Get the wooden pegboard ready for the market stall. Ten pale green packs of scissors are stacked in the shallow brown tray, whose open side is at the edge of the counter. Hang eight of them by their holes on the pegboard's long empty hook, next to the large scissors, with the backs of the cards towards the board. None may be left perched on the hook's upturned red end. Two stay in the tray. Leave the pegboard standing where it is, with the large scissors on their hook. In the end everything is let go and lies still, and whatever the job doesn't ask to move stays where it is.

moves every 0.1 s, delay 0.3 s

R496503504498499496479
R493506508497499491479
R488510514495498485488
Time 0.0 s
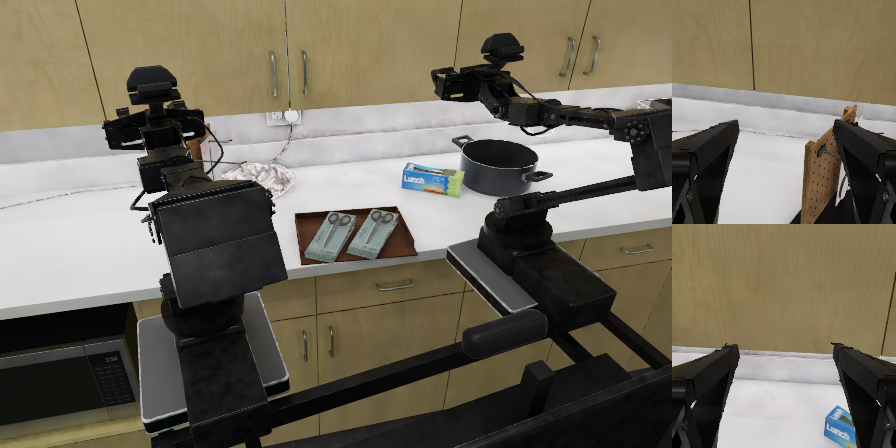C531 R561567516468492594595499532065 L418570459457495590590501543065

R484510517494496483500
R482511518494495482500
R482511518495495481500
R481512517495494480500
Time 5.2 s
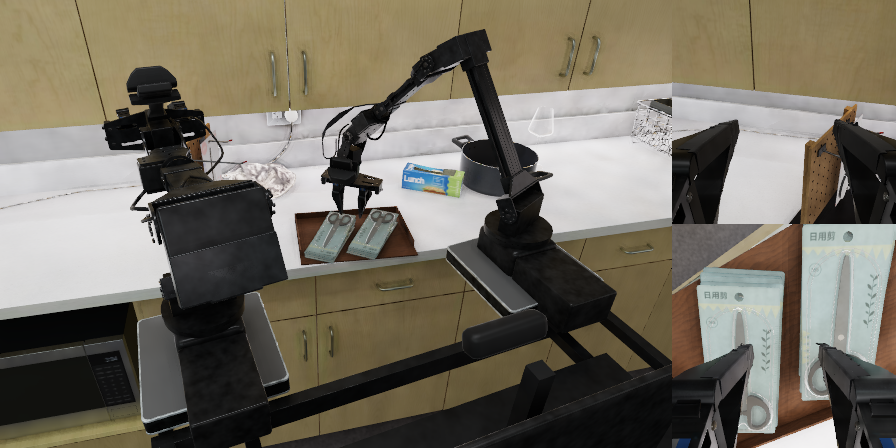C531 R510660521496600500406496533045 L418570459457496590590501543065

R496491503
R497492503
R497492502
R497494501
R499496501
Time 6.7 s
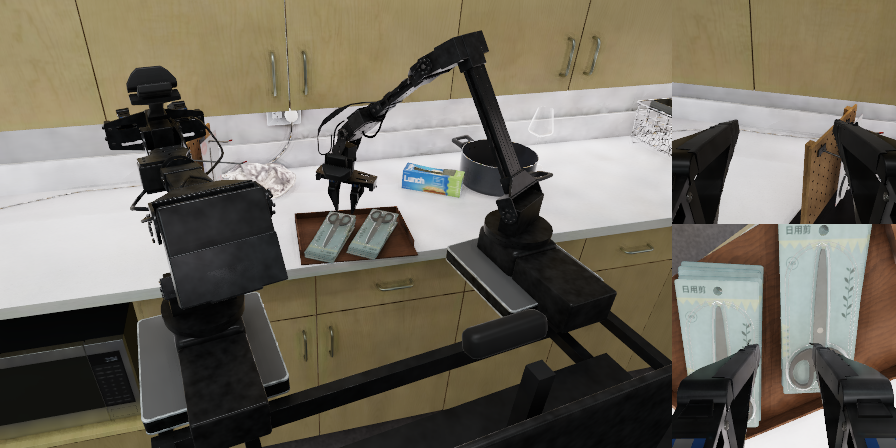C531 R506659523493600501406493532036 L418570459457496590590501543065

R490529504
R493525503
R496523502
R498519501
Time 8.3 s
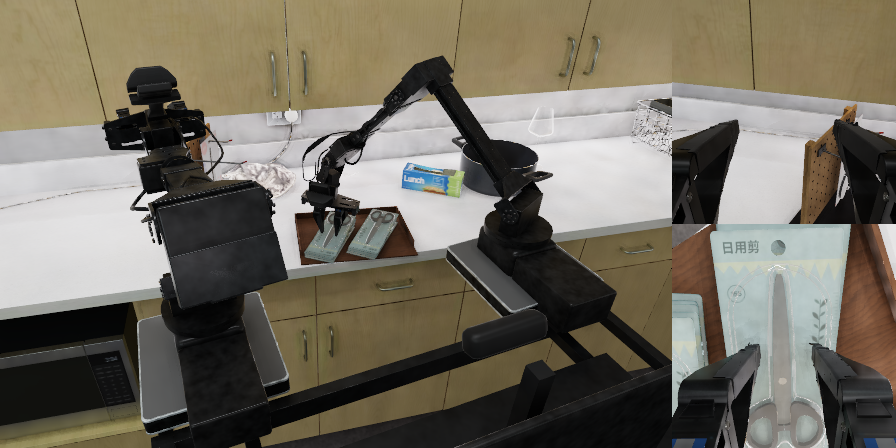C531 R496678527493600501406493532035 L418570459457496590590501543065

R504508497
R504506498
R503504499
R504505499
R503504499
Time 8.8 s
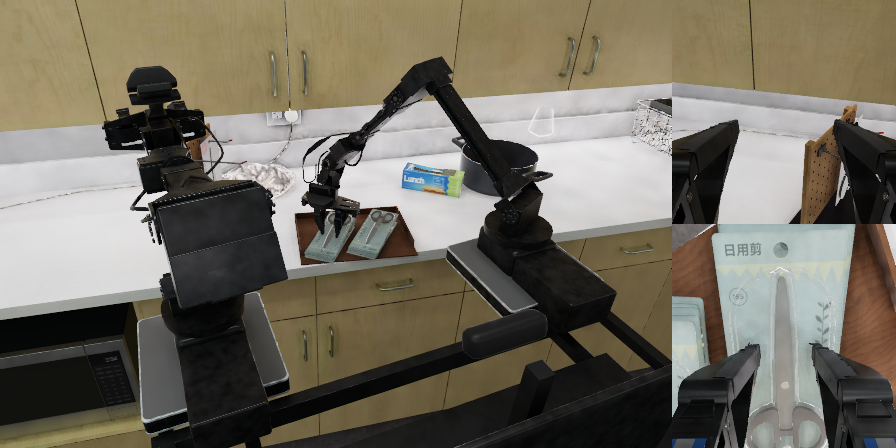C531 R497680527493600501406494532035 L418570459457496590590501543065

R503503499
R503503499
R502503498
R503503499
R502503498
R502503498
R502503498
R503503499
R503503499
R502503498
R502503498499500499494
R502503498499500499494
R502503499500500499488
R502503499500500499488
R503504499499500499488
R502503500499499499488
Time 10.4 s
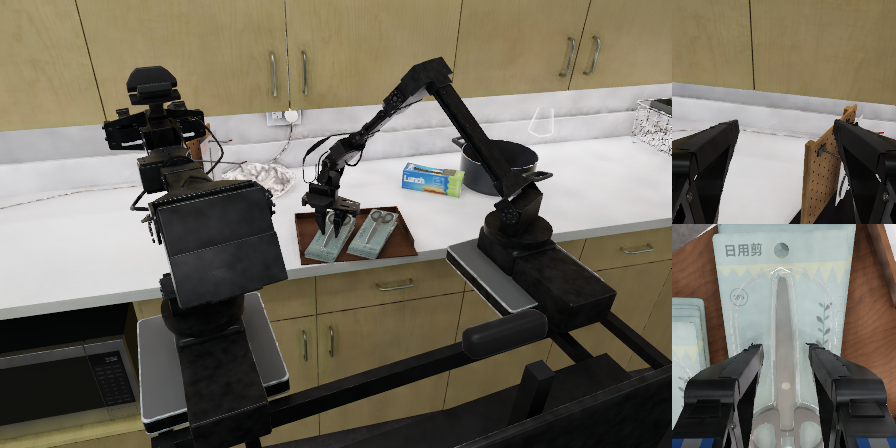C531 R497680527494600500406494533029 L418570459457496590590501543065

R502504499500499499489
R501503499500499500490
R501503499500499500494
R502503499500500500494
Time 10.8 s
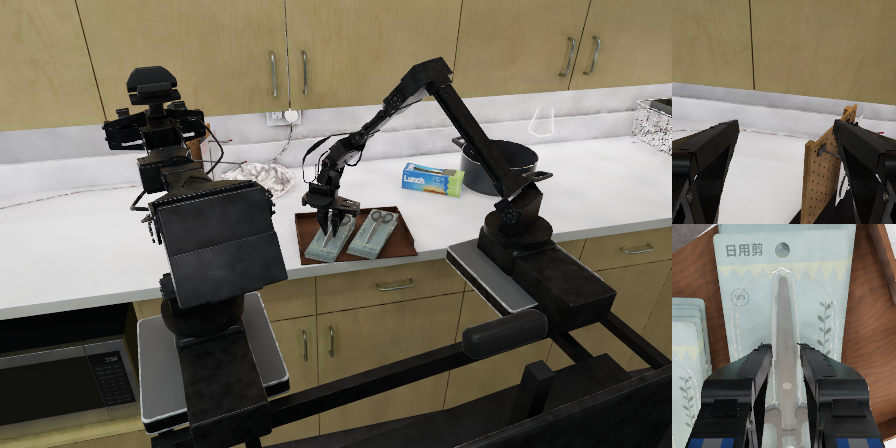C531 R497680527494600500406494533019 L418570459457496590590501543065

R502500499500500499494
R502496499499499499504
R502490499
R502485499
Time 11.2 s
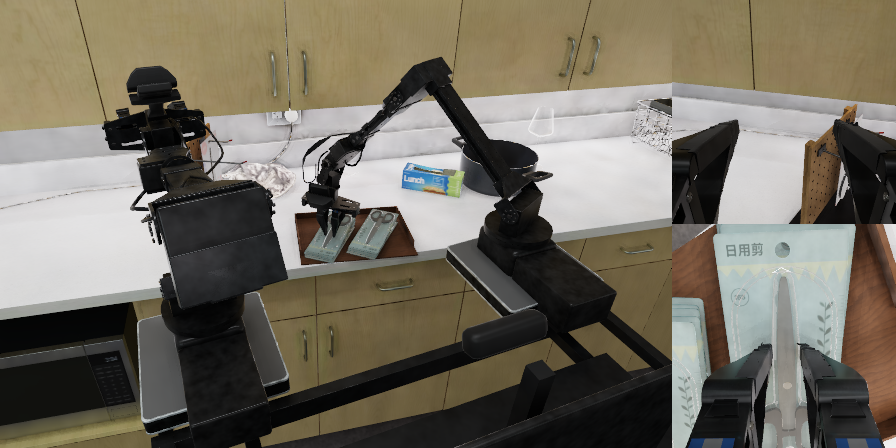C531 R497680527494600500406494533019 L418570459457496590590501543065

R501486499
R499486502
R498487503
R497487503
R497487504
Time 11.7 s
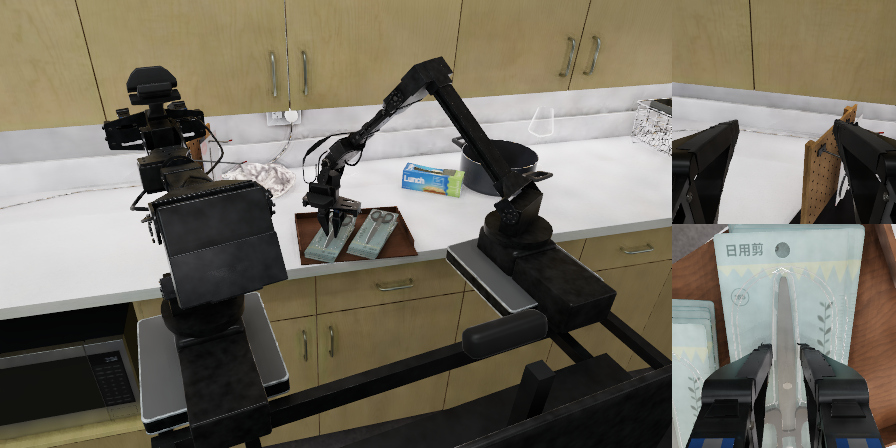C531 R498679525496600498406497533019 L418570459457496590590501543065

R497487504
R497489503
R499494502
R500497501
hold
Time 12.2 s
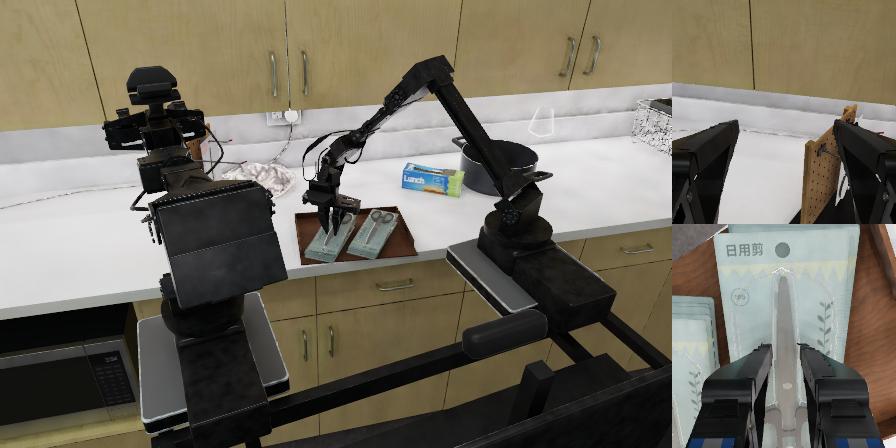C531 R497677526495600499406496533019 L418570459457496590590501543065

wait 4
R499491500499502502500
R499483499497503505500
R498477498494506508500
R497474496491507510500
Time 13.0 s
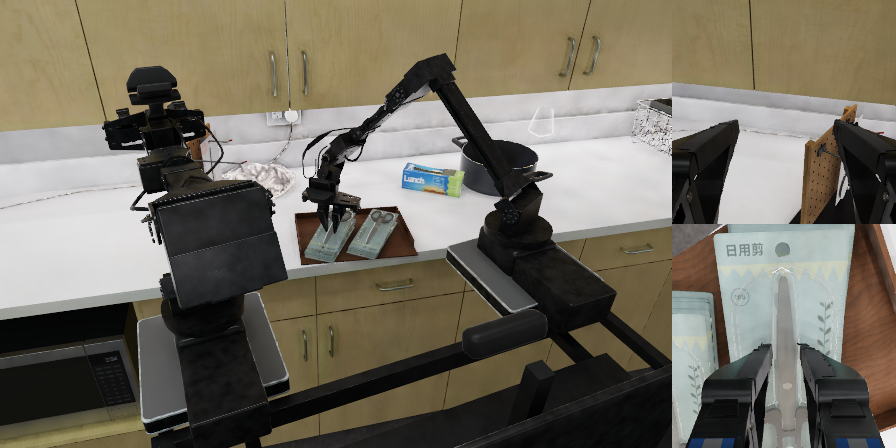C531 R497676526495600499406495533019 L418570459457496590590501543065

R497474493490508511500
R495475491489509511500
R493476489489509512500
R493476488489508512500
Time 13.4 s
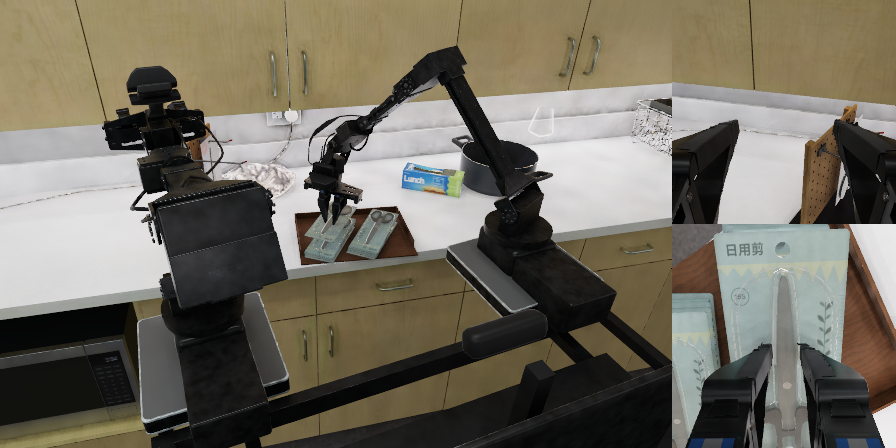C531 R496668526485599493408489539019 L418570459457496590590501543065

R492476488489508512500
R492478487489509511500
R491479485489509511500
R490479485489509511500
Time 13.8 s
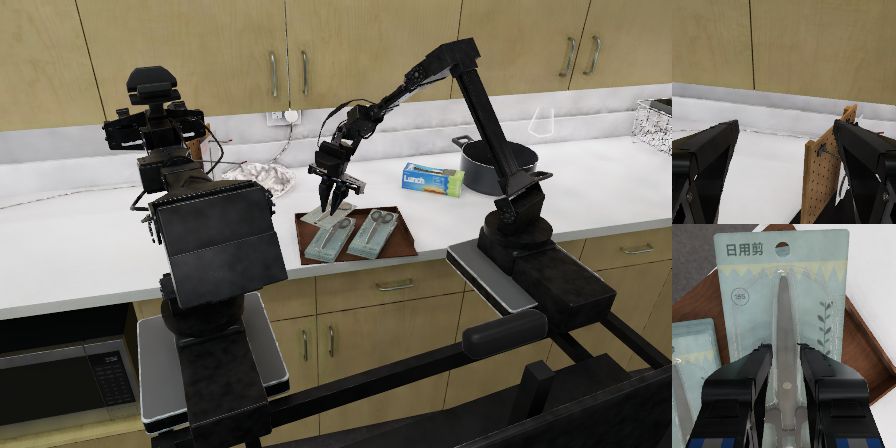C531 R495659523470594484415481549019 L418570459457496590590501543065

R489480483489508512500
R489480483489508512500
R489480483489508512500
R488481483488508512500
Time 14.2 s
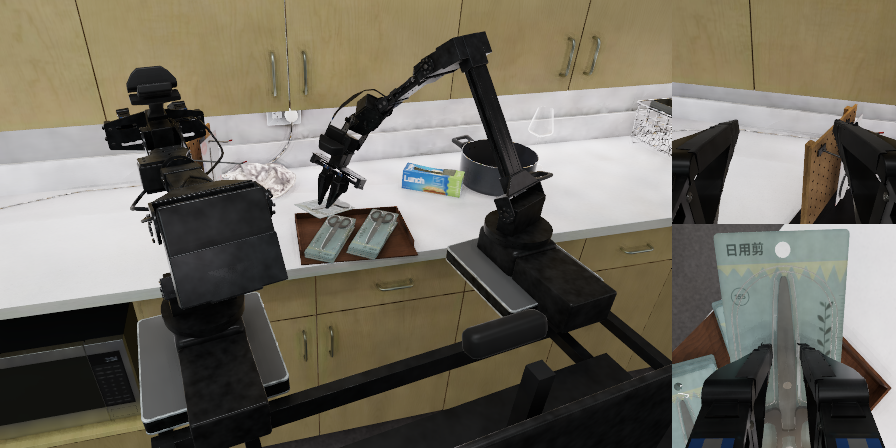C531 R492651518456587477423477559019 L418570459457496590590501543065

R488483483488509511500
R487483482488509511500
R487484482488508512500
R486484482488508512500
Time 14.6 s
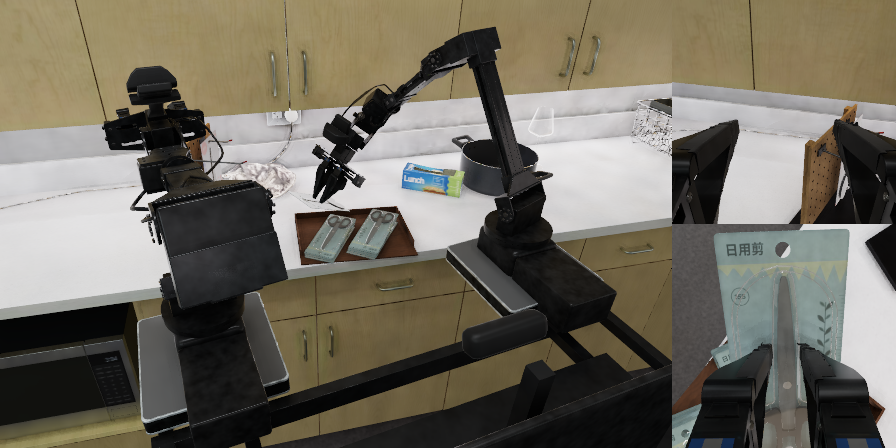C531 R489644513443577472432474568019 L418570459457496590590501543065

R486486482488508512500
R486487482488508512500
R486487482488508512500
R485488482488508511500
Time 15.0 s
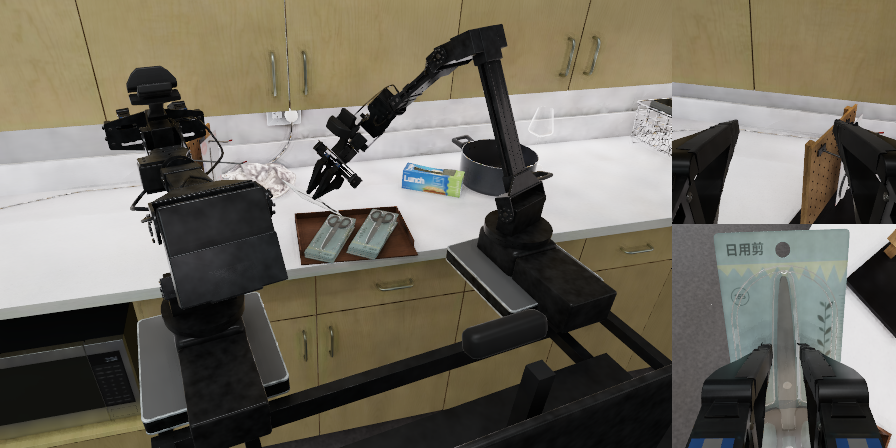C531 R485638508430565470442474578019 L418570459457496590590501543065

R484489482488508511500
R484489481488507512500
R484490483488507512500
R485491484488507512500
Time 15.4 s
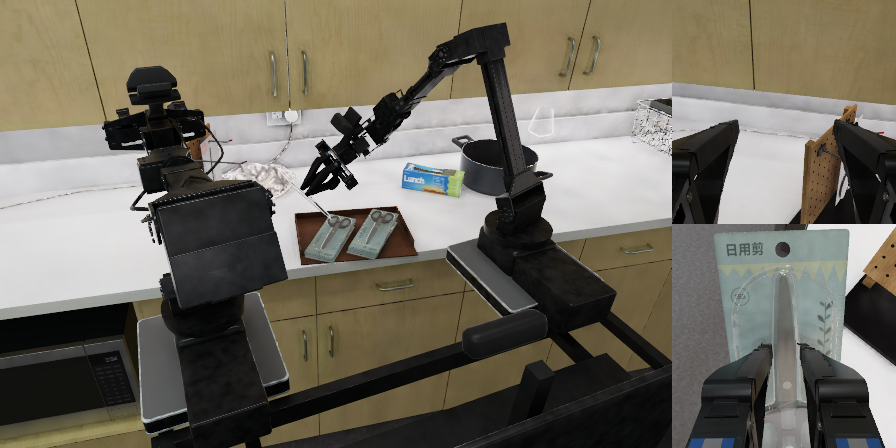C531 R481633503419551471454476586019 L418570459457496590590501543065

R485493485487507512500
R486496486487508511500
R486499487487507511500
R488504487487507510500
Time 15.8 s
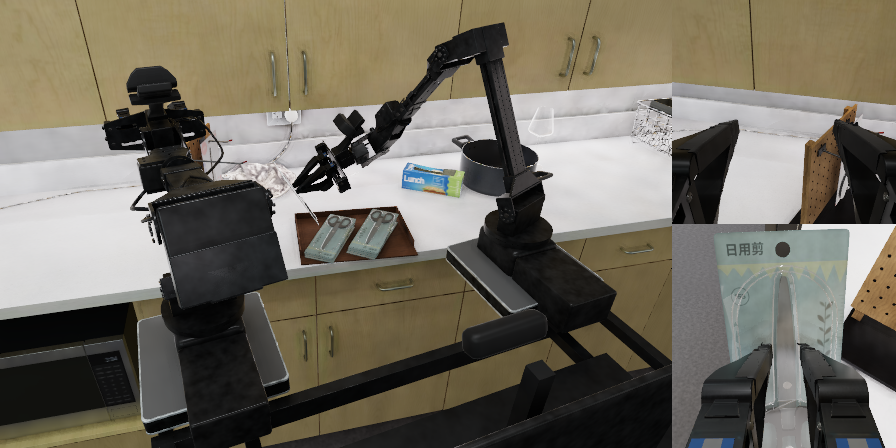C531 R476628499410535473465480592019 L418570459457496590590501543065

R491506490490505507500
R492507492490504506500
R492508494490504506500
R493508493490504506500
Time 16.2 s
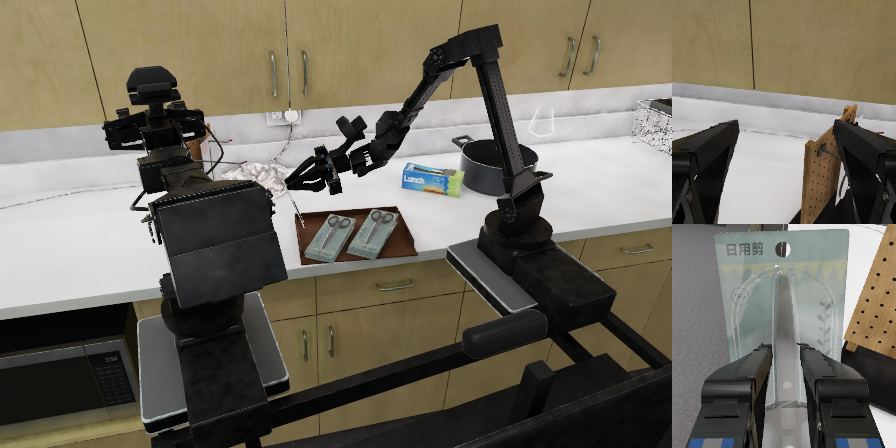C531 R472625496404519479476486596019 L418570459457496590590501543065

R492509493491504506500
R492510494491504506500
R493510494491503505500
R495510495492503503500
